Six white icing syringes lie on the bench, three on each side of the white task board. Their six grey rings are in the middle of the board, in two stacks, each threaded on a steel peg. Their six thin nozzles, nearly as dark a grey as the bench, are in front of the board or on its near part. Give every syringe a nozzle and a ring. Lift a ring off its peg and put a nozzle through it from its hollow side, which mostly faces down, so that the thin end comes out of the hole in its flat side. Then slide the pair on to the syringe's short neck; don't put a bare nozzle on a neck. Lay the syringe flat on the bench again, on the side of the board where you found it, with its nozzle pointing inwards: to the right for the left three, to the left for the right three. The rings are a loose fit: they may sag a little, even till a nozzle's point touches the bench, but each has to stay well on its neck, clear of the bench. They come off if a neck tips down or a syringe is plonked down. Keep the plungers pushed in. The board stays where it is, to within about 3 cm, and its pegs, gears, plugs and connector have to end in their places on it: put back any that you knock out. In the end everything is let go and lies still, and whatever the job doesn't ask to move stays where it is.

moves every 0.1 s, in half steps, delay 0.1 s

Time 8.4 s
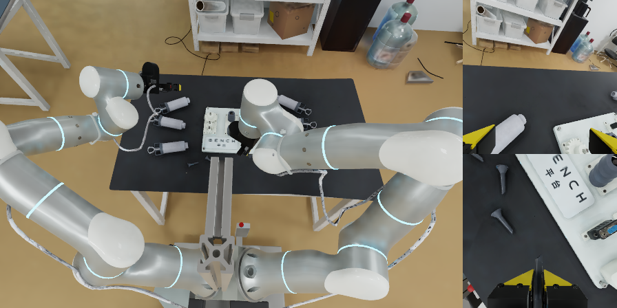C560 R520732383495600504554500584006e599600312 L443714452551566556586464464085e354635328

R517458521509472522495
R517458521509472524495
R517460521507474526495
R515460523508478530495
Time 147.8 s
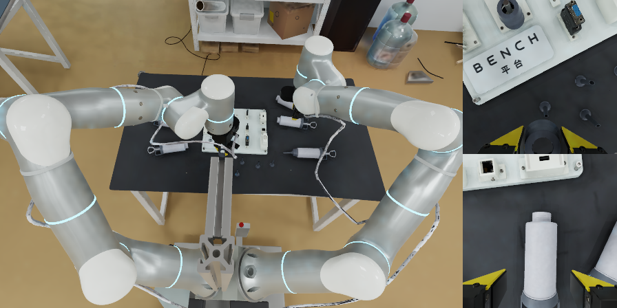C560 R579740438500600499517501599057e622621334 L497734383500600500585500447032e402608328

L497508478
L499506482
L499502486
L501500488
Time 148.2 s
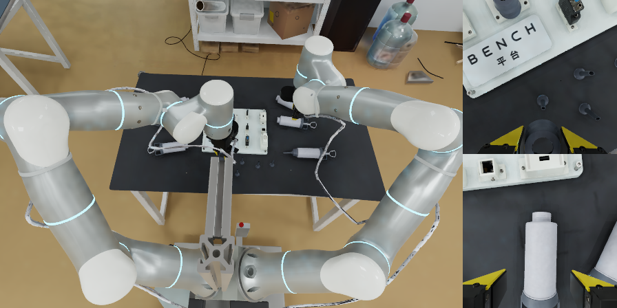C560 R579740438500600499517501599057e622621334 L496736380500600500585500447032e401608328

L502502494
L502506498
L502508500
L502508500
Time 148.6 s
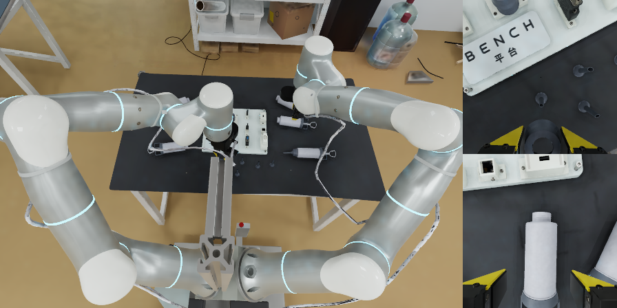C560 R579740438500600499517501599057e622621334 L496737379500600501585500447032e401608327

L500504500
hold
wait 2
R500514500 L504504504
R500528500 L506508508
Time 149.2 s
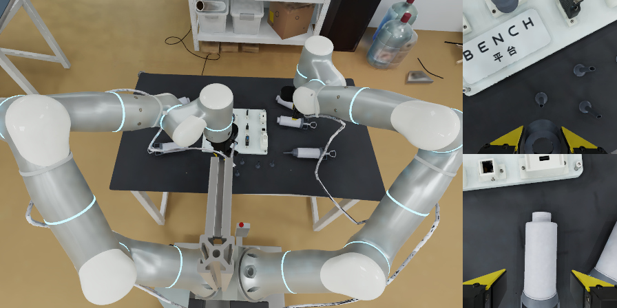C560 R578740438500600500517500599057e622621335 L496738379500600500585500447032e402608328

R502554500500502502500 L509520516
R506576498 L511526523
R512562491 L509520518
R511558489 L507530516
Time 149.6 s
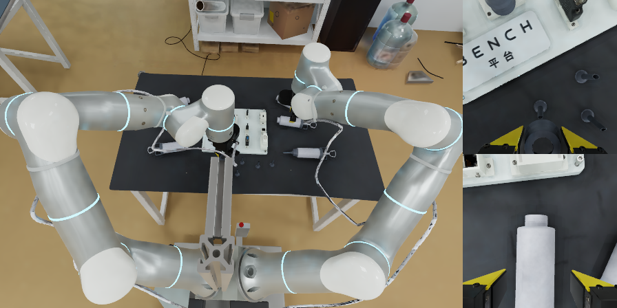C560 R578748439499600501517500599057e621624338 L498742381500600500585500447032e404610332

R504554498 L509542518
R506550496 L503556512
R508536492 L500556506
R506516498 L500538502
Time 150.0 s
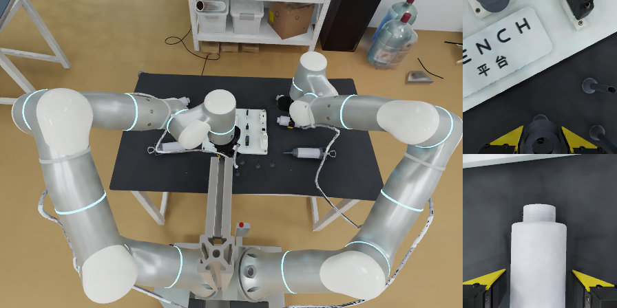C560 R578757439499600500517500599057e619627341 L499750383501600501584500446032e408613337

R504508498500502498471 L500530502
R504506498500502500471 L500528504
R504504498500500500483 L500522504
R504504498500500500486 L498516502
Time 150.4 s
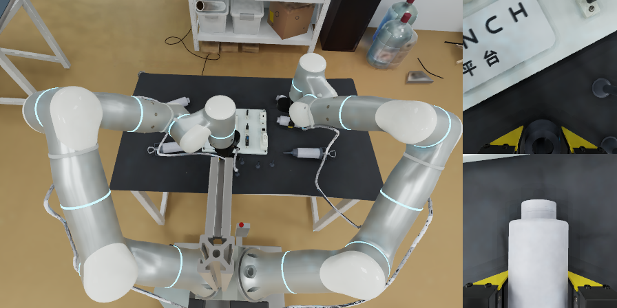C560 R578758439500600500518500598043e619627342 L499756383500600500584500446032e410616340

R504504498500500500486 L502510504
R504504498500500500486 L500506504
R504504498 L500502504
R504504498 L502498506500498500514
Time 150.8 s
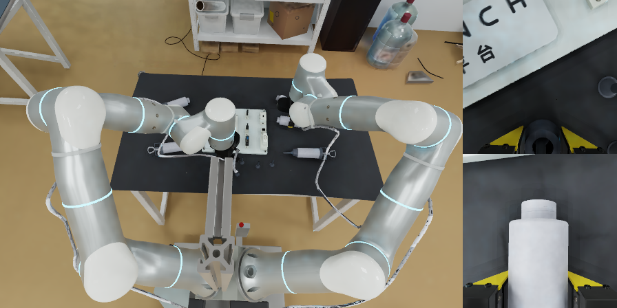C560 R578758439500600500518500598043e619627342 L499758383500600500584500446032e411617341

R504504498 L502498506500498500509
R504504498 L500498504500500500505
R504504498
R504504498
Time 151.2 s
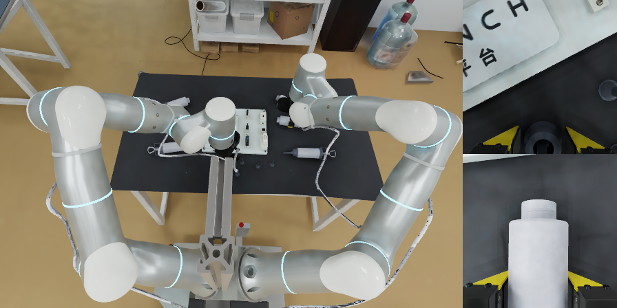C560 R578758439499600501518500598043e619627342 L499758383500600500585500447040e411617341

R504504498
R504504498 L500492500
R504504498 L500488498
R504504498 L502484500
R504504498 L504484498
R504504498 L504484496
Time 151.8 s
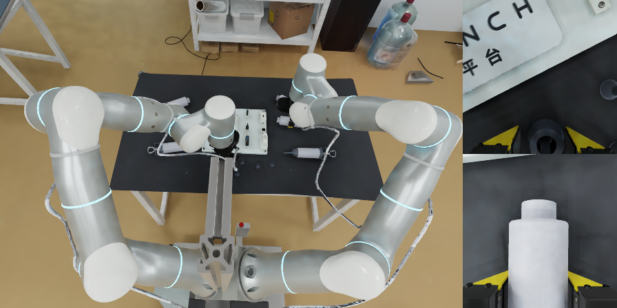C560 R578758439499600501518500598043e619627342 L498757384500600500585500447040e411616341

R504504498 L504484496
R504504498 L504486496
R504504498 L504492496
R504504498 L504496496
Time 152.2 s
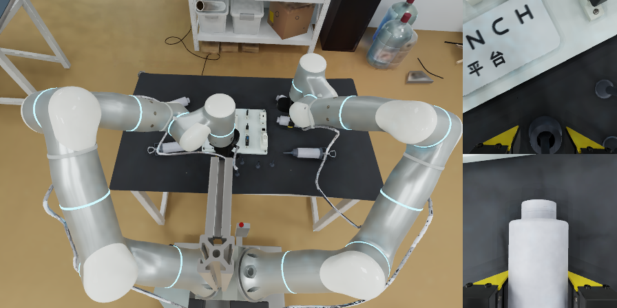C560 R578758439499600501518500598043e619627342 L499755384500600500585500447040e410615340

R504504498 L504496496
R504504498 L504496496
R504504498 L504496496
R504504498 L502498496
R504504498
R504504498
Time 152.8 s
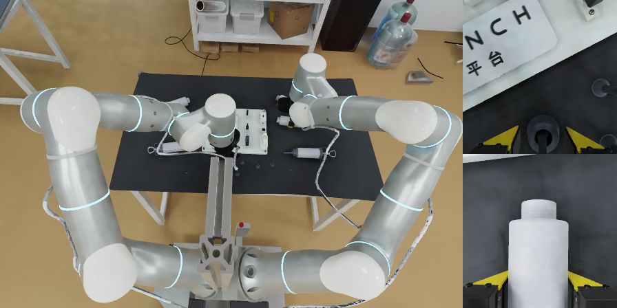C560 R578758439499600501518500598043e619627342 L499754383500600500585500447040e410615339

R504504498
R504504498
R504490498 L500500500500500500460
R504478498 L500500500500500500460
R498450498500500506490 L500500500500500500475
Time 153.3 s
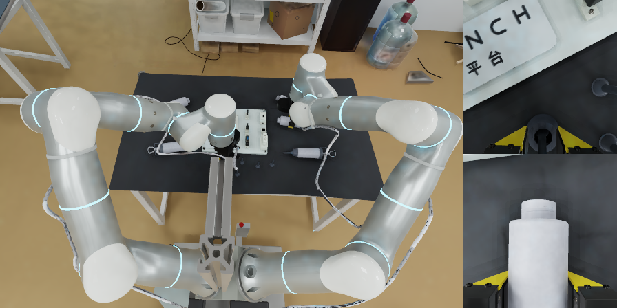C560 R579757438500600500518500598043e620627341 L499754383500600500585500447016e410615339

R492426500503498512490 L500500500500500500495
R490442507505498510490 L500500500500500500495
R484440505507498518490 L500500500500500500495
R480434497505494526490
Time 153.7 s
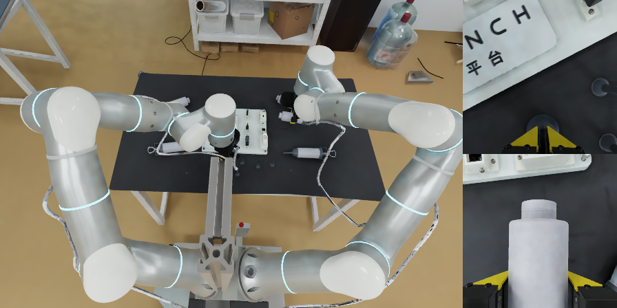C560 R578748438494600500516501599043e624624336 L499754383500600500585500447006e410615339

R488442501505498522490
R488438501505498526490 L500484500
R478430493504494534490 L500466500
R477416489506496538490 L502428502
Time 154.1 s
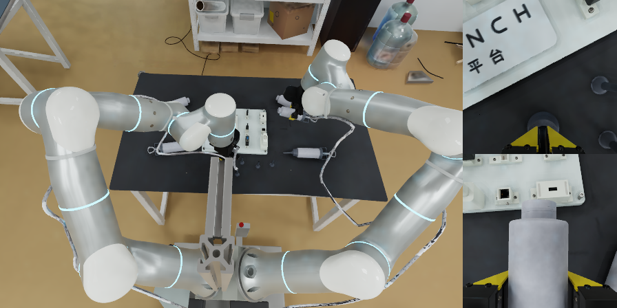C560 R574737436476597502512501599043e633623330 L499753383500600500585500447006e409614338

R475414489508494540490 L502400504
R469420480506494540490 L506378508
R469424474504496540490 L507370512
R466424470504494538490 L509366522
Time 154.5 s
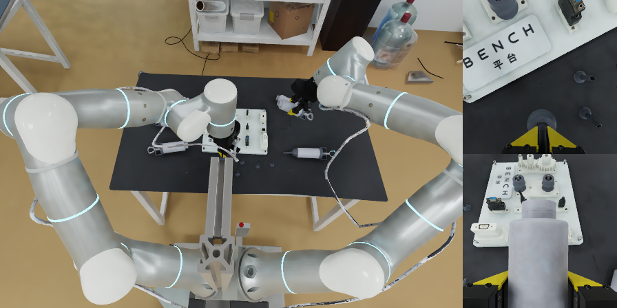C560 R568723432450587503507501600043e643624322 L498735381499600498585500447006e403609329

R468424470504494538490 L510368530
R468424472502494538490 L508368538
R470424472502494538490 L508370540
R473440481502496532490 L508386540
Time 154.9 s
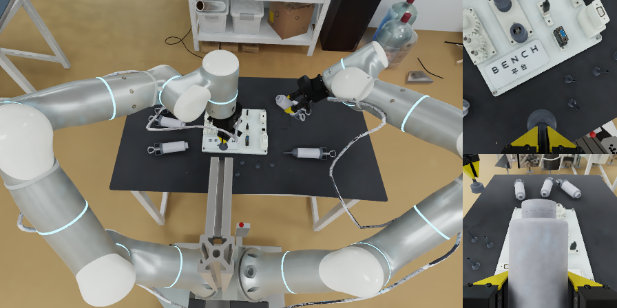C560 R560710424429570500501501600043e651625316 L498712385499600498584500446006e399604320

R475456485501498526490 L508404534
R471466488501498524490 L506418530
R481478491501498516490 L505442522
R476486493501496518490 L509442526
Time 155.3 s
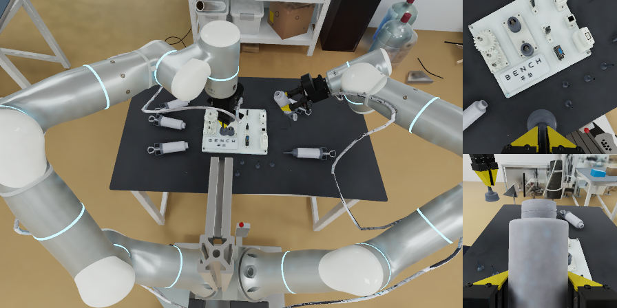C560 R554702421417556498498500600043e654627314 L499695390499600499584500446006e398603317

R460488492499496524490 L511436525
R451494491497496524490 L520424533
R472496496499498514490 L517450523
R470496498499498514490 L527460527
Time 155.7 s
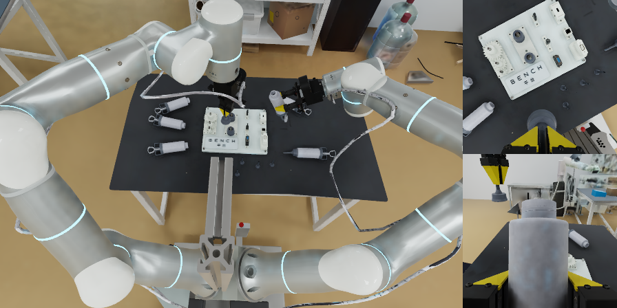C560 R547700419410543496495500600043e655630316 L500683394500600500585500447006e400603317

R458494496499496522490 L536460530
R448500493497494524490 L550448539
R468502496497496514490 L538464528
R470498498499498514490 L540470530
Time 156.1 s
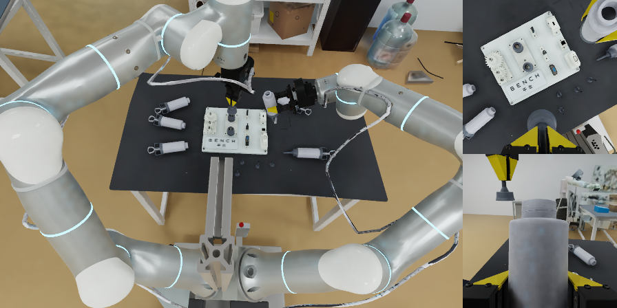C560 R539700417405531493492501600043e654633321 L507675399500600500585500447006e407603320

R460492496499498520490 L544468532
R456498492497496522490 L552464537
R466500494497496516490 L544470532
R470498498497498516490 L535480526
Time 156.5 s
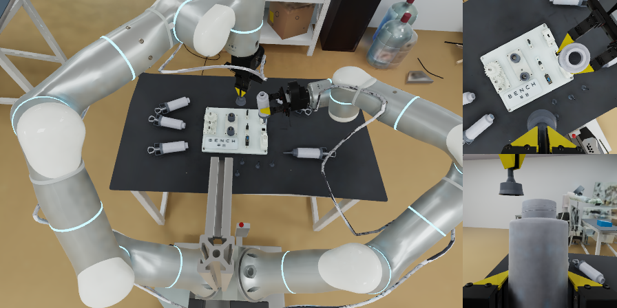C560 R531699416402519490490500600043e654637325 L514669404500600500585500447006e415605324

R468494498499498516490 L529486522
R470500498499496514490 L525490519
R476498497499496512490 L521492515
R482496501499498510490 L517494513
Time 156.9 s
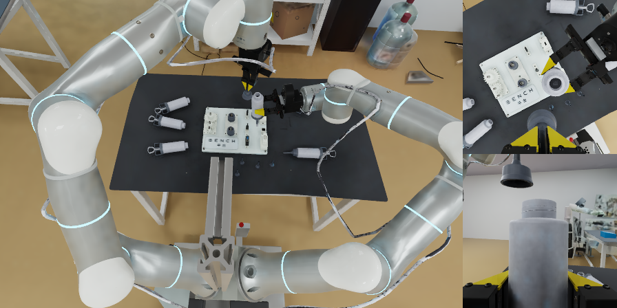C560 R526699415401509488488500599043e654642329 L519666407500600500585500447006e421606327

R486496501498500508490 L513496511
R488496501500500506490 L508500508
R488496499500500506490 L504504506
R488496501498500506490 L502506504
